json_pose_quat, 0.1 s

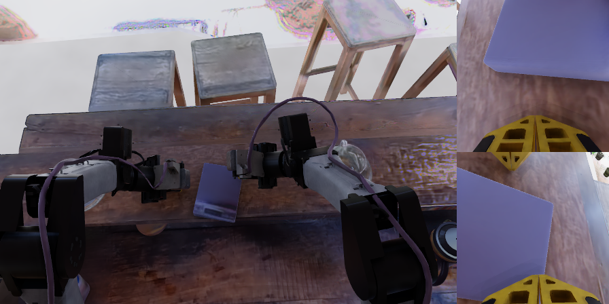R 445 23 178, 16 76 -63, 92 12 38, 0. L 408 159 153, 30 -69 -66, -95 -14 -28, 0. Camera 54 11 956, 48 5 -87, 10 -100 0
{"right": {"position": [0.445, 0.023, 0.178], "rotation": [0.177, -0.536, -0.728, -0.389], "gripper": 0.000}, "left": {"position": [0.408, 0.159, 0.153], "rotation": [0.157, 0.651, -0.636, 0.384], "gripper": 0.000}}

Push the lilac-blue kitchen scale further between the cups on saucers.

{"right": {"position": [0.442, 0.015, 0.166], "rotation": [0.180, -0.546, -0.729, -0.372]}, "left": {"position": [0.416, 0.164, 0.162], "rotation": [0.132, 0.645, -0.645, 0.388]}}
